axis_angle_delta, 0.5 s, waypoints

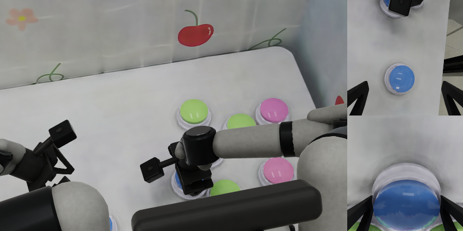R 347 -61 28, 1 -1 -100, 100 10 0, 79. L 312 188 173, -13 -67 -73, -91 -21 35, 89. Camera -176 86 1109, 54 -11 -83, -21 -98 0

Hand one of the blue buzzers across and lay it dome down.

right position: 1.4 4.4 4.5; rotation: 1.00 -0.02 0.07 12.2; gripper: 3.8
left position: 0.0 1.1 -0.8; rotation: -0.83 0.36 0.43 22.1; gripper: 8.9
